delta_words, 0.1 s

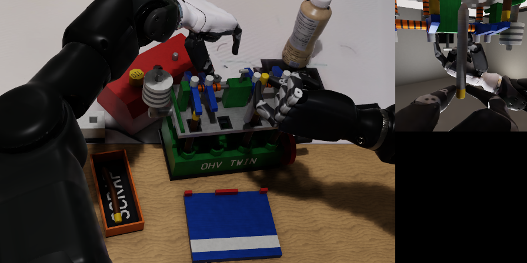R 177 503 494, -58 6 81, -81 2 -58, 11, tips 0 98 169, -1 133 177, -14 100 120, -32 100 119, -50 103 119. L 134 570 591, 39 92 -7, 59 -19 78, 54, tips -2 89 168, -6 155 175, 7 102 116, 26 106 115, 44 111 111. Camera 759, 13 78 61, 99 -16 0

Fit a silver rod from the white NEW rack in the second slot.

R left 25 down 2 away 13 tipaway 1 cw 8 tipright 1 close 11t500500500i500500500 L left 2 down 1 away 1 ccw 1 open 6t500501500i500499500
